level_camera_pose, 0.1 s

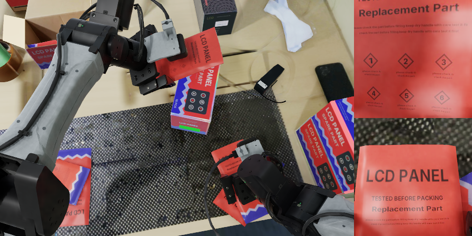R 160 725 155, -22 83 51, 92 0 40, 98. L -26 578 363, 59 76 26, 22 16 -96, 88. Camera 747, 0 93 38, 100 0 0
R540681289478583551592500540098 L494644341559576526522516404088

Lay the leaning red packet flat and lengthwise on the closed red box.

L496643338536586535559508419068
